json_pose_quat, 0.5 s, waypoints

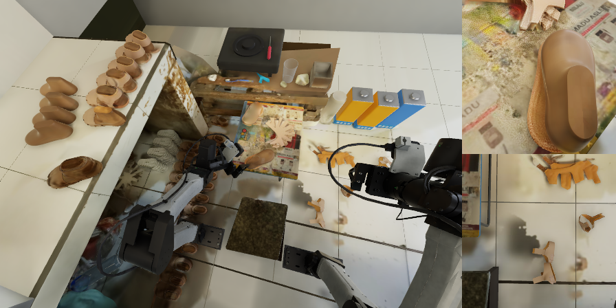R 275 -272 555, 46 0 -89, 0 -100 0, 98. L 340 115 345, 56 -60 -57, -70 -71 6, 97. Camera 92 21 1036, 34 18 -92, 22 -97 -11
{"right": {"position": [0.275, -0.272, 0.555], "rotation": [0.001, -0.971, 0.000, -0.238], "gripper": 0.098}, "left": {"position": [0.340, 0.115, 0.345], "rotation": [0.201, 0.825, -0.325, 0.416], "gripper": 0.097}}

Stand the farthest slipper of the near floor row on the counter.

{"right": {"rotation": [0.001, -0.971, 0.000, -0.239]}, "left": {"position": [0.464, 0.282, 0.310], "rotation": [0.036, 0.899, -0.067, 0.431], "gripper": 0.098}}
